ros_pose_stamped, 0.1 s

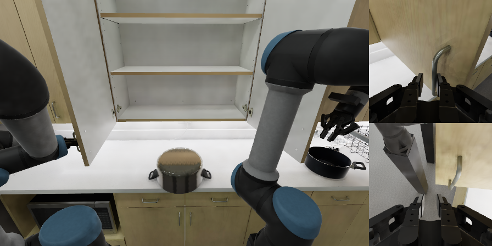R 275 -606 455, -16 50 -85, 97 23 -5, 22. L 360 451 428, 68 -60 -43, -66 -75 0, 22. Camera -300 39 800, 91 -8 -41, -8 -100 0
right_pose: {position: {x: 0.2747, y: -0.6063, z: 0.4554}, orientation: {x: -0.601, y: -0.750, z: -0.152, w: 0.230}}
right_gripper: {position: 0.0217}
left_pose: {position: {x: 0.3596, y: 0.4506, z: 0.4279}, orientation: {x: 0.792, y: -0.299, z: 0.497, w: 0.188}}
left_gripper: {position: 0.0222}

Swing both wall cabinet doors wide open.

right_pose: {position: {x: 0.2583, y: -0.6047, z: 0.4503}, orientation: {x: -0.621, y: -0.740, z: -0.147, w: 0.214}}
right_gripper: {position: 0.0219}
left_pose: {position: {x: 0.3608, y: 0.4678, z: 0.4273}, orientation: {x: 0.784, y: -0.310, z: 0.500, w: 0.197}}
left_gripper: {position: 0.0218}
